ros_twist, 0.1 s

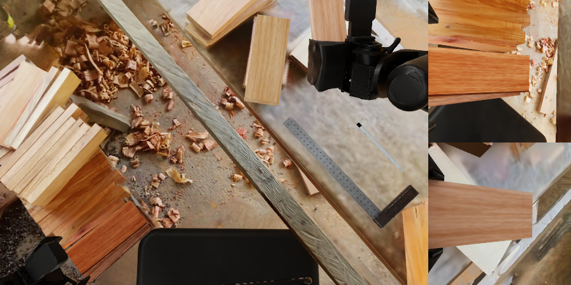R 557 -294 280, 58 -4 -82, -8 -100 0, 74. L 174 347 136, 27 -43 -86, -85 -53 0, 105. Camera 191 18 1119, 22 -3 -98, -12 -99 0

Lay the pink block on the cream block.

right_twist: {linear: {x: 0.000, y: 0.000, z: 0.000}, angular: {x: 0.00, y: 0.00, z: 0.00}}
right_gripper: {position: 0.040}
left_twist: {linear: {x: 0.000, y: 0.000, z: 0.000}, angular: {x: 0.00, y: 0.00, z: 0.00}}
left_gripper: {position: 0.105}
